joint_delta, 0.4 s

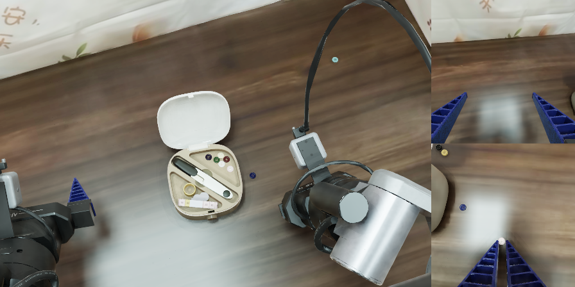R joints -10 -33 34 -116 -9 75 -49, 337 -177 12, 48 4 -88, 9 -100 0, 14. L joints 4 8 0 -120 14 53 95, 439 218 115, 81 -13 -57, -14 -99 2, 103. Camera 153 38 881, 34 -11 -94, -31 -95 0

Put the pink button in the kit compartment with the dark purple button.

R480508502500489525494489
